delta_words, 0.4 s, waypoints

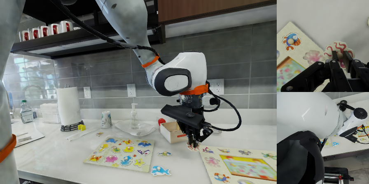R 200 263 421, 9 98 16, -54 -9 84, 13. Camera 352, -1 11 99, 100 7 0

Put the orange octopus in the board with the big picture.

R right 58 down 23 near 5 cw 2 tipleft 1 close 13
